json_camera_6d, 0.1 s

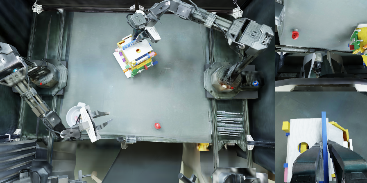R -15 -224 874, -62 50 61, -51 -84 17, 7. L -127 115 881, 71 -20 68, -39 -91 14, 22. Camera 1064, 1 -19 -98
{"right": {"position": [-0.015, -0.224, 0.874], "rotation": [-0.597, 0.206, -0.776, -0.510, -0.844, 0.167], "gripper": 0.007}, "left": {"position": [-0.127, 0.115, 0.881], "rotation": [-0.588, 0.366, 0.721, -0.392, -0.909, 0.141], "gripper": 0.022}}

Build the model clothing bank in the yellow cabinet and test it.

{"right": {"position": [-0.015, -0.223, 0.877], "rotation": [-0.597, 0.204, -0.775, -0.510, -0.843, 0.171], "gripper": 0.000}, "left": {"position": [-0.127, 0.115, 0.881], "rotation": [-0.588, 0.366, 0.721, -0.393, -0.909, 0.141], "gripper": 0.022}}
